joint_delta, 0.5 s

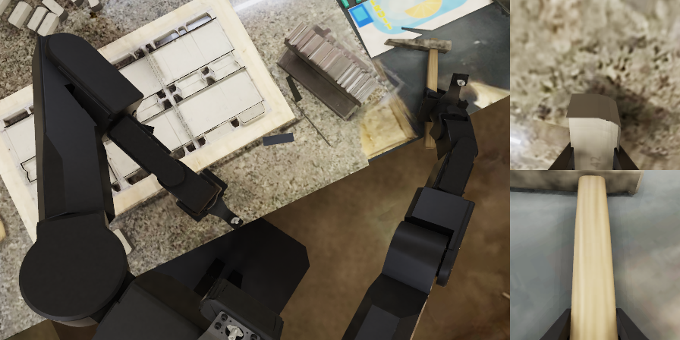R joints -59 9 31 -15 -22 27 18, 720 -165 -8, 69 37 -62, 48 -88 1, 26. L joints 64 -48 -114 139 47 4 -78, 165 166 36, -2 2 -100, -100 8 2, 22. Camera 207 55 864, 9 6 -99, 56 -83 0

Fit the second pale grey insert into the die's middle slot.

R499501499507499504498474 L509298550543604746559489
